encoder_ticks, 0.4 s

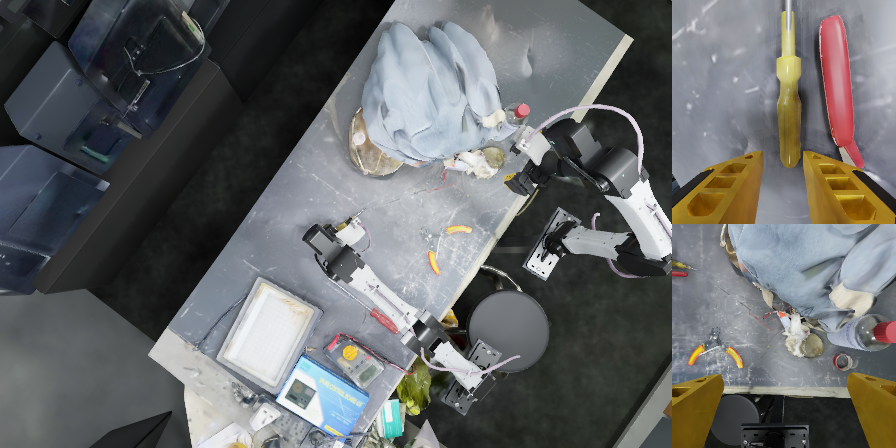R joints -14 78 98 -84 -6 -10, 278 -278 298, 44 1 -90, -2 -100 -2, 94. L joints -9 151 137 -58 11 98, 568 104 23, 29 -23 -93, -89 29 -35, 30. Camera 528 134 1356, 3 -5 -100, -85 -53 0
1892,2939,3163,1091,1977,1929,94,1941,3763,3611,1393,2170,3166,30

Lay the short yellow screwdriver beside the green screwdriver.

1892,2939,3163,1091,1977,1929,94,1933,3767,3596,1403,2172,3154,29
